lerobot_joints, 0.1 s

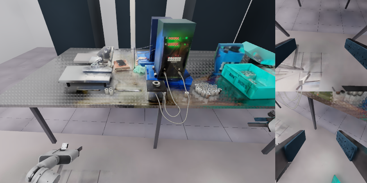R joints -82 27 111 -73 90 81 -54, 534 -633 103, 61 35 -71, 51 -86 1, 60. L joints -81 -91 105 -99 19 45 -23, 516 409 -134, 74 0 -68, 1 -100 1, 94. Torso joints 255. Base. Camera 55 2 646, 81 0 -58, 0 -100 1
{"right_j1.pos": -81.6, "right_j2.pos": 27.1, "right_j3.pos": 111.4, "right_j4.pos": -73.4, "right_j5.pos": 89.9, "right_j6.pos": 80.9, "right_j7.pos": -53.6, "right_grip.pos": 64, "left_j1.pos": -80.7, "left_j2.pos": -90.7, "left_j3.pos": 105.2, "left_j4.pos": -98.7, "left_j5.pos": 18.9, "left_j6.pos": 44.6, "left_j7.pos": -22.7, "left_grip.pos": 100, "t1.pos": 255.0, "forward.pos": 0.0, "left.pos": 0.0, "turn_left.pos": 0.0}

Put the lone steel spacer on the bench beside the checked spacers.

{"right_j1.pos": -81.6, "right_j2.pos": 27.1, "right_j3.pos": 111.5, "right_j4.pos": -73.4, "right_j5.pos": 89.9, "right_j6.pos": 80.9, "right_j7.pos": -53.6, "right_grip.pos": 64, "left_j1.pos": -80.7, "left_j2.pos": -90.7, "left_j3.pos": 105.2, "left_j4.pos": -98.7, "left_j5.pos": 18.9, "left_j6.pos": 44.6, "left_j7.pos": -22.7, "left_grip.pos": 100, "t1.pos": 255.0, "forward.pos": 9.1, "left.pos": 3.1, "turn_left.pos": 0.8}
